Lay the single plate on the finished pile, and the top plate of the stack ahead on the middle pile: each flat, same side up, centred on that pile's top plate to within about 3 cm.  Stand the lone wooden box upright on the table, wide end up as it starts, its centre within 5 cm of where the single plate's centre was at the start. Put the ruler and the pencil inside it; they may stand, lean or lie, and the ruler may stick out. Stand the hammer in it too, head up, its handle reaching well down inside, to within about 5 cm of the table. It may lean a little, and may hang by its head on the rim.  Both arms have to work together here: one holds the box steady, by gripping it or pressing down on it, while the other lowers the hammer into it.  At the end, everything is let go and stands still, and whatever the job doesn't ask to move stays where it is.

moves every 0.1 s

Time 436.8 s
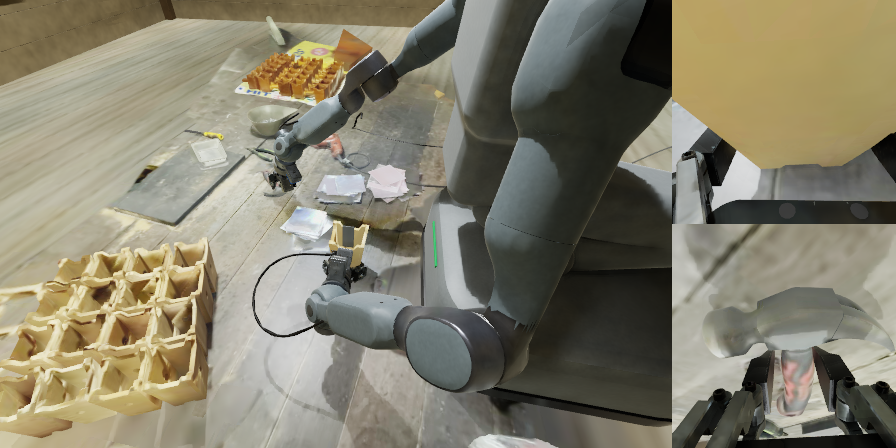C544 R440699510468586540417494444031e531575472 L511690406517551585598501479085e547592293

R498500498500500500488 L500504497
R500499502500500500491 L500504497
R500499501500500500495 L500504497
R500499501500500500495 L500504497
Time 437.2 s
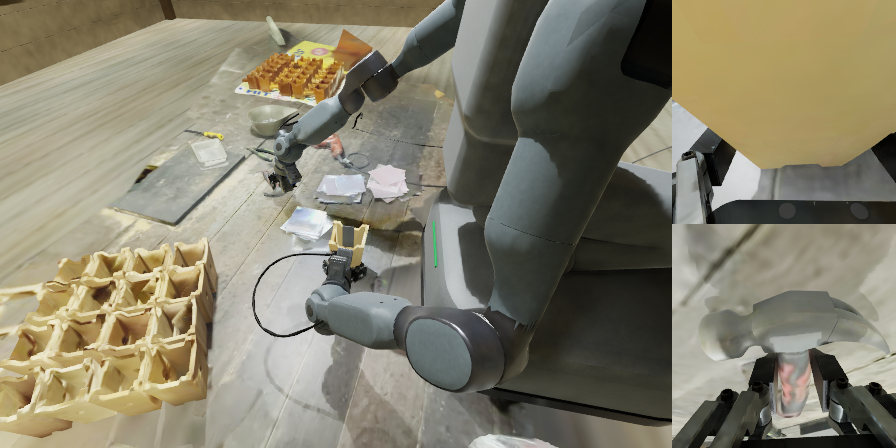C544 R439699510467586539417494444026e531575471 L511690406517551585598501479085e546592293

R499499501500500500495 L500504497
R499499501500500500475 L500504497
L500504497
L500504497
